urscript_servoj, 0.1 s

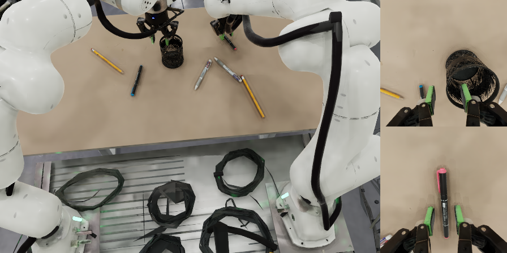R joints 14 26 2 -102 -1 128 -7, 631 -237 25, -1 0 -100, 41 -91 0, 30. L joints -24 27 -14 -89 8 115 -25, 561 16 103, 0 1 -100, -26 -97 -1, 39. Camera -238 -21 1001, 45 -3 -89, -11 -99 -2
servoj([0.2414, 0.4489, 0.0278, -1.7819, -0.0171, 2.2366, -0.1207]) # right
rq_move(160) # right
servoj([-0.4175, 0.4726, -0.2443, -1.5502, 0.1375, 2.0052, -0.4364]) # left
rq_move(130) # left

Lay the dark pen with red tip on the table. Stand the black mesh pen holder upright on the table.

servoj([0.2416, 0.4573, 0.0275, -1.7937, -0.0178, 2.2614, -0.1207]) # right
rq_move(170) # right
servoj([-0.4191, 0.4807, -0.2423, -1.5683, 0.1399, 2.0361, -0.4401]) # left
rq_move(141) # left
